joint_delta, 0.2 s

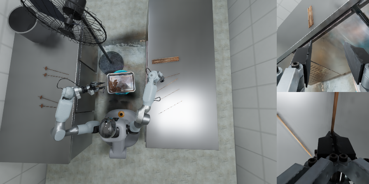R joints -81 -75 24 59 49 29 -78, 535 -506 849, 17 -45 -88, 95 32 2, 2. L joints 55 52 -46 -95 -104 -24 58, 421 68 997, 32 -90 -31, -70 0 -72, 39. Camera 238 -254 2109, 11 1 -99, 3 -100 0

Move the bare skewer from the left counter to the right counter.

R477516486489476506523499 L500500500500500500500501
